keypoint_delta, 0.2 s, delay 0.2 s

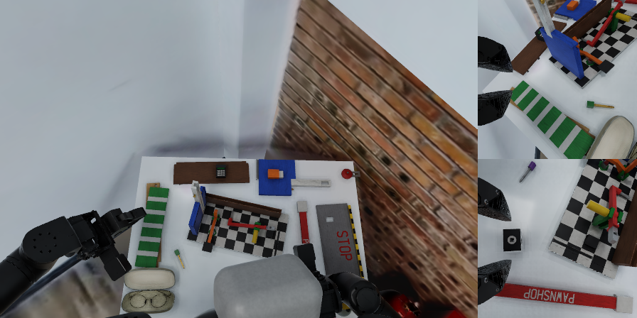R 171 1154 107, -18 95 26, 97 12 21, 55. L -273 1032 275, 30 86 40, -78 47 -41, 25. Camera 1248, 2 91 41, 100 -2 0

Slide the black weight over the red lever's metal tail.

R489513493514508496523496502 L477492504500503496505498502
